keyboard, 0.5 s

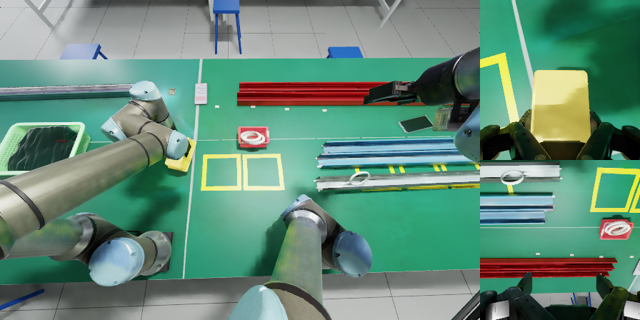R 370 342 307, -3 88 48, -100 -2 -2, 88. L -265 689 315, 3 98 -18, -97 7 24, 77. Camera 771, 1 93 38, 100 -1 0

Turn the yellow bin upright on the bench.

L> a3 r21 s1 i14 e11 l11 x40
